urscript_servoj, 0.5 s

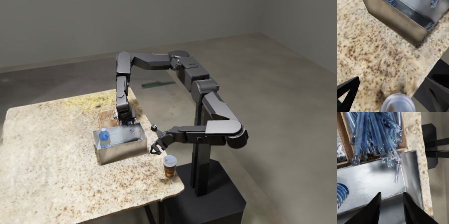R joints -95 5 118 -82 72 -9 -79, 507 9 175, -23 -19 -95, -96 21 19, 33. L joints 4 -85 -27 124 70 -10 -36, 419 286 192, 41 -47 -78, -75 -67 0, 100. Torso joints 20. Base. Camera 763 1506 1290, -26 -78 -56, -95 32 0
servoj([-1.6616, 0.0940, 2.0534, -1.4305, 1.2594, -0.1555, -1.3765]) # right
rq_move(170) # right
servoj([0.0733, -1.4770, -0.4659, 2.1690, 1.2175, -0.1722, -0.6304]) # left
rq_move(1) # left
set_torso([0.020])
set_base([0.000, 0.000, 0.0000])

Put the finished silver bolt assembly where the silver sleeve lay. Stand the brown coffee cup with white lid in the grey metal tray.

servoj([-1.5837, -0.0078, 2.0736, -1.3114, 1.2526, -0.2203, -1.4148]) # right
rq_move(168) # right
servoj([-0.0227, -1.8242, -0.6575, 2.2241, 1.2345, -0.1251, -0.2591]) # left
rq_move(0) # left
set_base([0.000, 0.000, 0.0002])
